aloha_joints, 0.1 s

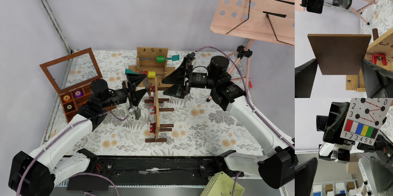R joints 23 73 62 -2 -55 73, 240 -25 351, 18 98 -12, 9 -14 -99, 86. L joints -27 61 39 18 45 76, 278 57 301, 31 -95 -5, -28 -4 -96, 75. Camera -125 44 896, 50 0 -87, 1 -100 1
[-0.473, 1.069, 0.688, 0.310, 0.784, 1.329, 0.86, 0.397, 1.281, 1.082, -0.034, -0.963, 1.267, 0.99]

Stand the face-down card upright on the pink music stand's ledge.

[-0.486, 1.160, 0.676, 0.736, 0.979, 1.410, 0.70, 0.397, 1.281, 1.082, -0.034, -0.963, 1.267, 1.00]
